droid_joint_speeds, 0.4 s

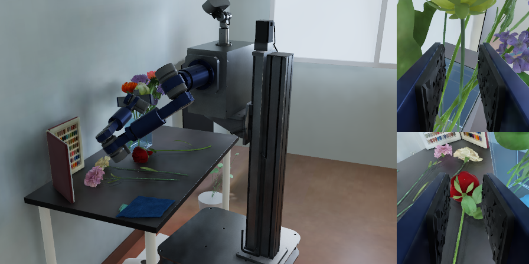R joints -99 63 96 -129 87 75 -34, 387 -119 217, 27 89 -36, 88 -38 -28, 20. L joints 37 67 -17 -106 -30 31 -34, 512 -6 251, 46 -83 -32, -85 -52 10, 21. Torso joints 507. Base. Camera -800 1591 844, 49 -80 -34, -85 -52 0

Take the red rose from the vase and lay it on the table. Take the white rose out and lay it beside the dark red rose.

[-0.21, 0.07, 0.14, 0.22, 0.34, -0.16, -0.51, 0.76, 0.00, 0.00, 0.00, 0.00, 0.00, 0.00, 0.00, 0.75, 0.000, 0.000, 0.000, 0.000]
